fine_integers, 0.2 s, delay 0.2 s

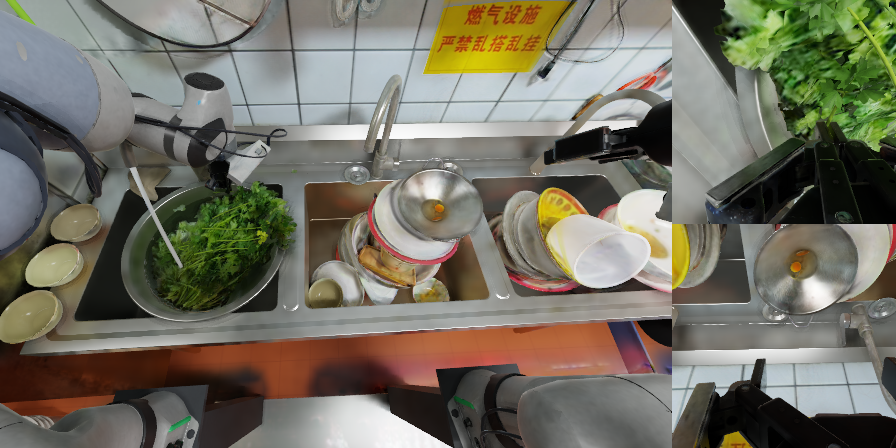R 353 -404 634, 51 2 -86, -1 100 1, 88. L 577 273 291, 1 19 -98, -90 43 7, 5. Camera 74 -3 937, 50 -6 -87, -6 -100 3
35286,-40408,63374,-80,26014,210,8800,57684,27278,29077,-16077,25577,2339,535

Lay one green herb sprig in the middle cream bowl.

35285,-40408,63373,-81,26013,210,8800,57394,27267,29256,-16118,25561,2307,487
